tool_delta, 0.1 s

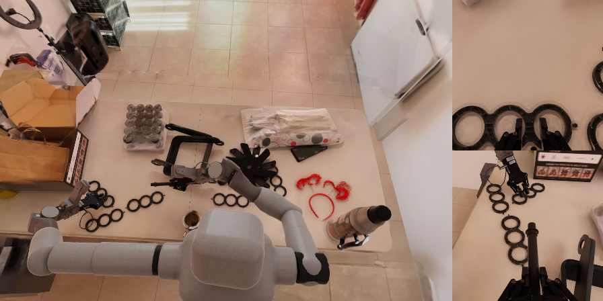R -242 1087 351, -84 54 -2, -5 -5 100, 15. L -601 1224 323, 44 74 50, 76 0 -66, 23. Camera 1242, 0 91 42, 100 0 0

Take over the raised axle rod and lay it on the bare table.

R500500500500500500485 L528499470501501500501
